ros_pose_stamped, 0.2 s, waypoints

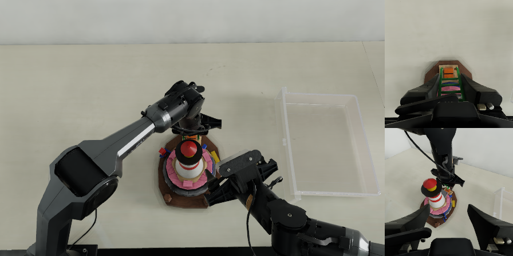R 202 -88 209, 69 34 -64, 45 -89 0, 83. L 344 -12 86, 10 -6 -99, -9 -99 5, 44. Camera 9 -10 834, 42 -1 -91, -1 -100 0
right_pose: {position: {x: 0.2017, y: -0.0882, z: 0.2089}, orientation: {x: -0.881, y: -0.210, z: -0.413, w: 0.096}}
right_gripper: {position: 0.0831}
left_pose: {position: {x: 0.3444, y: -0.0121, z: 0.0863}, orientation: {x: 0.997, y: -0.042, z: 0.051, w: 0.028}}
left_gripper: {position: 0.0443}

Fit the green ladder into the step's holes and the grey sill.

right_pose: {position: {x: 0.2018, y: -0.0884, z: 0.2088}, orientation: {x: -0.881, y: -0.210, z: -0.413, w: 0.096}}
right_gripper: {position: 0.0835}
left_pose: {position: {x: 0.3394, y: -0.0094, z: 0.0833}, orientation: {x: 0.997, y: -0.038, z: 0.057, w: 0.023}}
left_gripper: {position: 0.0330}
